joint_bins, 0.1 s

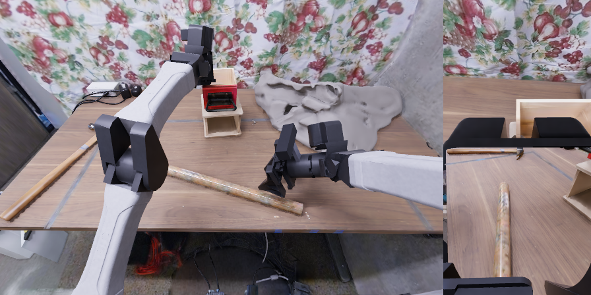R joints 8 89 46 -6 -46 -42, 332 -98 70, 34 78 -53, 92 -38 4, 64. L joints -18 145 150 -30 -19 -10, 653 89 204, 91 4 -41, 5 -100 1, 3. Camera 6 23 545, 69 1 -73, 0 -100 -1

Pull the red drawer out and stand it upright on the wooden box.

128 128 128 127 128 127 219 128 128 128 128 128 128 0
